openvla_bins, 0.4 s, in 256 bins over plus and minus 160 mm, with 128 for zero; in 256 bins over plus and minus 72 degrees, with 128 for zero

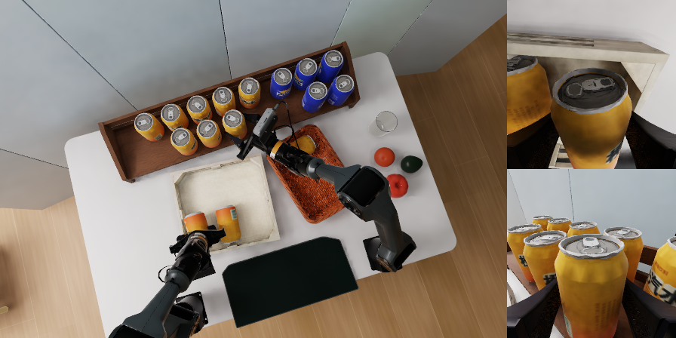R -57 -134 1046, -84 -48 24, 52 -84 15, 66. L -166 201 1066, -9 -10 99, -95 30 -6, 65. Camera 1152, 0 -15 -99

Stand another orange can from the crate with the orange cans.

127 130 139 128 128 128 64 129 128 123 128 129 124 62
